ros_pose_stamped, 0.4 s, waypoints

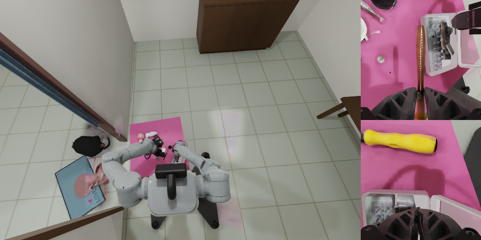R 272 -27 34, 0 0 -100, -30 -95 0, 1. L 251 113 101, -21 -46 -87, -37 -78 50, 6. Camera 2 -47 1475, 40 0 -92, -4 -100 -2
right_pose: {position: {x: 0.2722, y: -0.0265, z: 0.0343}, orientation: {x: -0.989, y: 0.151, z: 0.000, w: 0.002}}
right_gripper: {position: 0.0015}
left_pose: {position: {x: 0.2510, y: 0.1127, z: 0.1013}, orientation: {x: 0.943, y: -0.211, z: -0.054, w: 0.253}}
left_gripper: {position: 0.0065}

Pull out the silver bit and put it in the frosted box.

right_pose: {position: {x: 0.2715, y: -0.0276, z: 0.0328}, orientation: {x: -0.988, y: 0.151, z: 0.001, w: -0.001}}
right_gripper: {position: 0.0165}
left_pose: {position: {x: 0.2509, y: 0.1128, z: 0.1012}, orientation: {x: 0.943, y: -0.211, z: -0.054, w: 0.253}}
left_gripper: {position: 0.0000}
